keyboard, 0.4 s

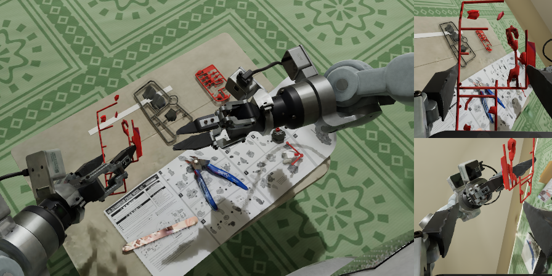R -40 733 372, -93 -9 -36, -13 99 11, 66. L -140 769 365, 42 44 79, 78 -62 -7, 70. Camera 950, 0 89 45, 100 0 0

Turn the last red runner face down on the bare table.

R> x1 L> d13 r23 s3 i5 q7 l14 x41
